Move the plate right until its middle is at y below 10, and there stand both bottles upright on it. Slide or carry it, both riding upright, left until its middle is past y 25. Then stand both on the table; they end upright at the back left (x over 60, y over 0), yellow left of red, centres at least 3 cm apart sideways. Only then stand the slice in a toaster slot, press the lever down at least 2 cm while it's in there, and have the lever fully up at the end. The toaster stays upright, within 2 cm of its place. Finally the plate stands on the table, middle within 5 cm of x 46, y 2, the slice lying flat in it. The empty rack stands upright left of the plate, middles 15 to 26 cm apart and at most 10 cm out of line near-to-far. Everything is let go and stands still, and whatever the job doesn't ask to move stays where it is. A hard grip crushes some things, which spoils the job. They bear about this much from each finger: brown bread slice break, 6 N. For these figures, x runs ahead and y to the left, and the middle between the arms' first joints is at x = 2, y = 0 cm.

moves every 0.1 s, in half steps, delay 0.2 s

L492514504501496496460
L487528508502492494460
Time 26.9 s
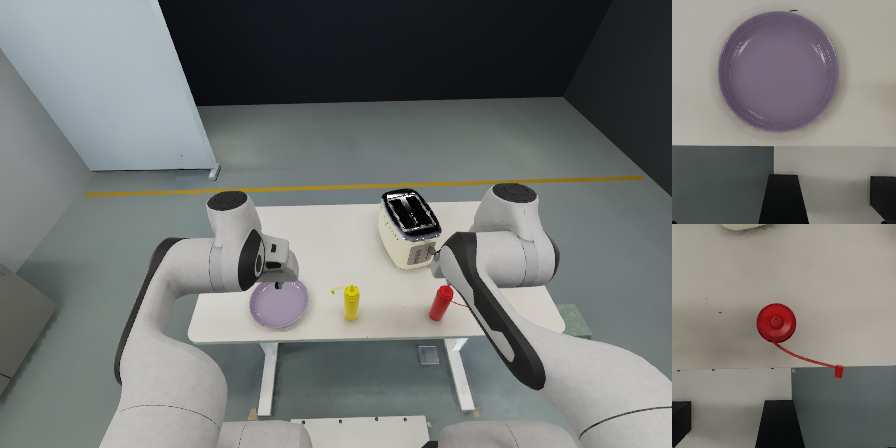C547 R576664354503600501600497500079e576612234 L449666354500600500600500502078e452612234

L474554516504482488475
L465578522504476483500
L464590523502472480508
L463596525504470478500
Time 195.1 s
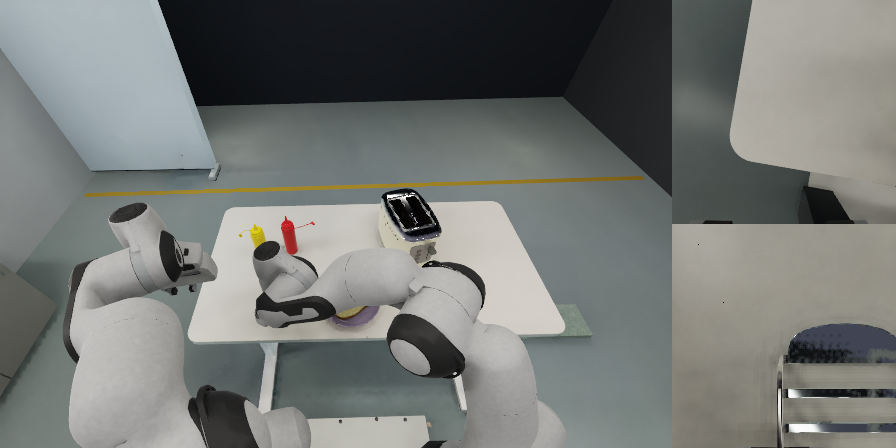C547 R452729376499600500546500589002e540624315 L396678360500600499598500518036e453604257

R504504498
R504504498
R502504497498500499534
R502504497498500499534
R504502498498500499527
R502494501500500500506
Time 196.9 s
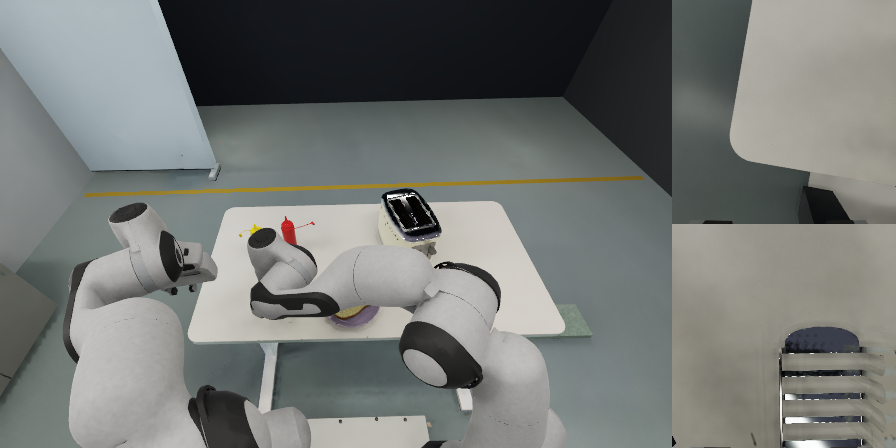C547 R453709375499600503547498588037e545617308 L396678360500600499598500518036e453604257

R549440452493496500500
R538472464493494500500
R530494472491494499500
R524506477491494499500
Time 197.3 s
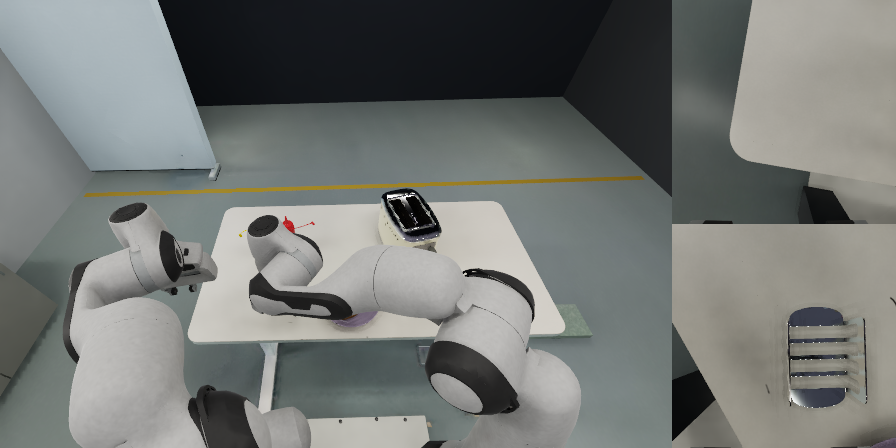C547 R458697371499600504548497588037e550612301 L396678360500600499598500518036e453604257

R520508480490496500500
R518506481490496500500
R516504482492496501500
R513500485494496501500
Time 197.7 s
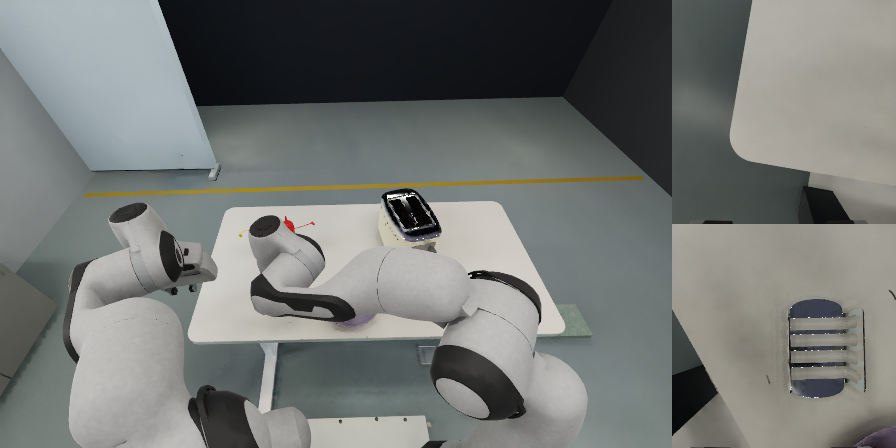C547 R459696370500600503548497588037e551611299 L396678360500600499598500518036e453604257

R510498490
R506496492
R502498497
hold
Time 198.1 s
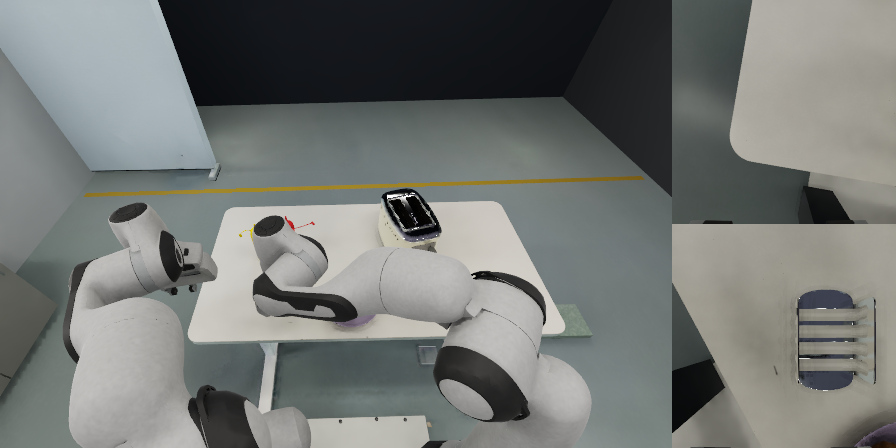C547 R461697368499600500546500589037e552610298 L396678360500600499598500518036e453604257

hold
hold
hold
hold
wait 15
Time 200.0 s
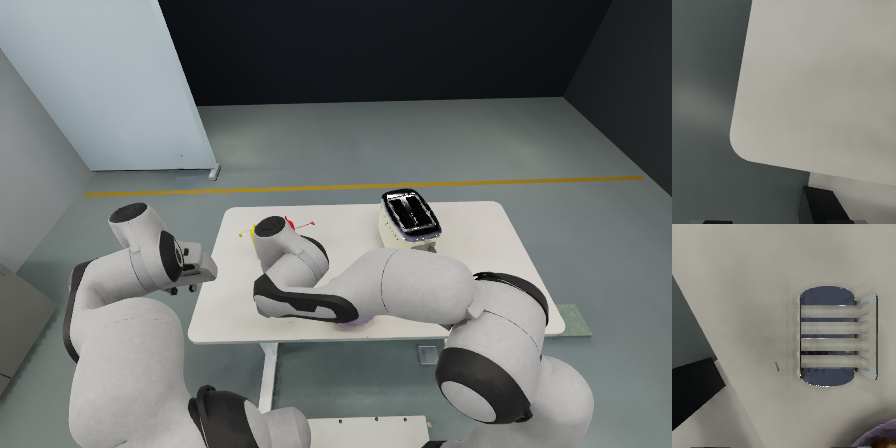C547 R461697367500600500546500589037e553610298 L396678360500600499598500518036e453604257

R496498502
hold
hold
hold
hold
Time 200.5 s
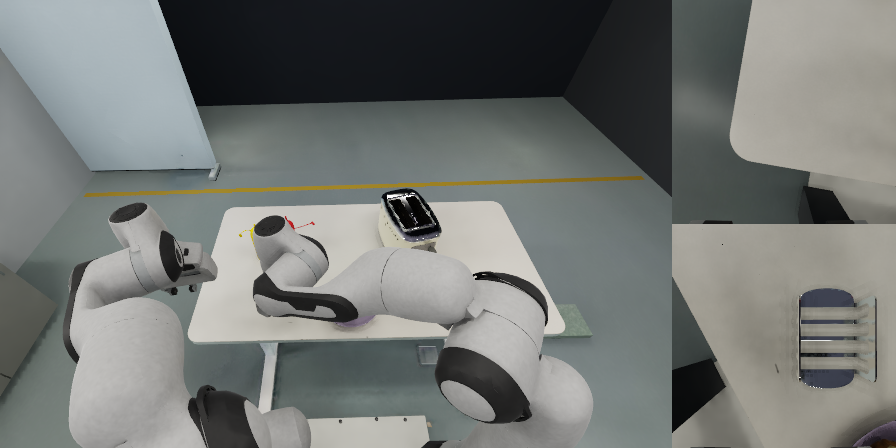C547 R461697368499600500546500589037e553610298 L396678360500600499598500518036e453604257

done
